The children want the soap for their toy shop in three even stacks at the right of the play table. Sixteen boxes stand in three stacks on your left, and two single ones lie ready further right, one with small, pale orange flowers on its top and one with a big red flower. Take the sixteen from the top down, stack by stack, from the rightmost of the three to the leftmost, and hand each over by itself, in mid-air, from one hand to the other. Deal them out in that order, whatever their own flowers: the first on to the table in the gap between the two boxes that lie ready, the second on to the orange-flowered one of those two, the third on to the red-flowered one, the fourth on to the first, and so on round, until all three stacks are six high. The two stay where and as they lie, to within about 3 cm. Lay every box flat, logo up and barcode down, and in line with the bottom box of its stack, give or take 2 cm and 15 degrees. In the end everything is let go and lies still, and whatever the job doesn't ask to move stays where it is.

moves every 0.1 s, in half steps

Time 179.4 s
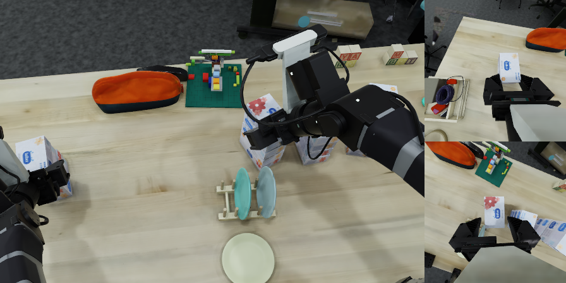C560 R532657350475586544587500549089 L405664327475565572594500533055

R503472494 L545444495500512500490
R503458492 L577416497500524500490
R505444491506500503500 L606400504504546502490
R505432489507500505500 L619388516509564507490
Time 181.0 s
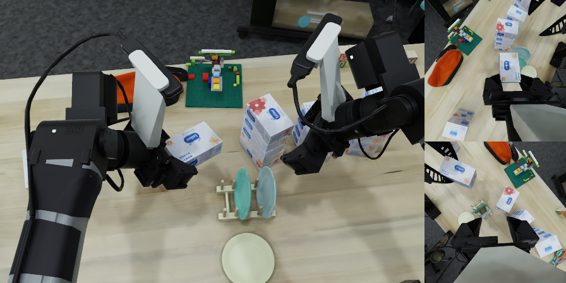C560 R536641330452585523547503588085 L490640326556576532555495417056

R457494451510398519500 L627450500515578496490
R451486472514400522500 L609456500515576494490
R457476489517416524500 L578460503517564492490
R466472496517432524500 L558460503517552490490
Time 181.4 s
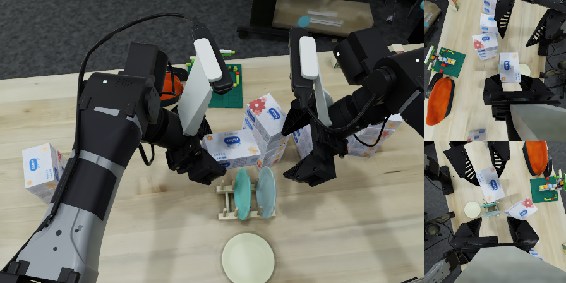C560 R531642324444583497505507600085 L505640325563577509524493403056

R478472499518456522500 L536458502517534488490
R484476502514474518500 L528456503517522488490
R490478499511486513500 L520458500514514487490
R492480499507492511500 L518460498510510487490
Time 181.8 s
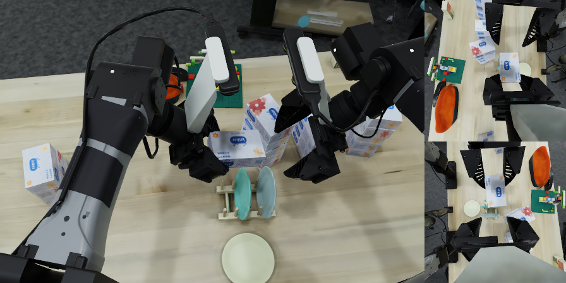C560 R529641325441580493492502600085 L507639326563577507515496401056

R494482499503494510500 L518464498508508487490
R494482499503496510500 L518466498507508489490
R494486501503496508500 L514470500507506491490
R496492500501498506500 L510480497505504493490
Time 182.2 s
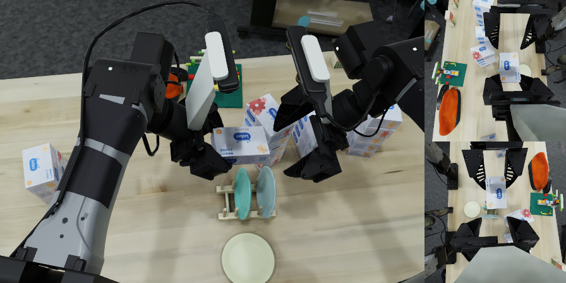C560 R529640324438578493490501599085 L508635326567574507512499401056

R498494500 L506490497
L502496498
hold
hold
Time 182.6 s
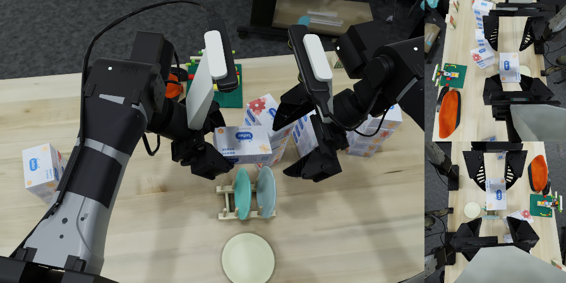C560 R528639324437577493489501599085 L509635326568573507511499401056

hold
R490500501
R477500503500498498500
R458498501
R439500503498498496500
R440506499496500496500
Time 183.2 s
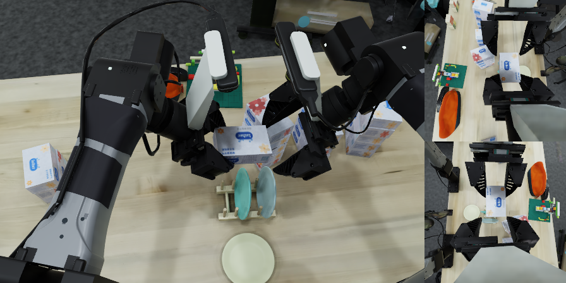C560 R522637324436577492486499599085 L509635326568573507511499401056

R450508500497504494500
R468510502497506494500
R477508503497506494500
R489510505497506494493
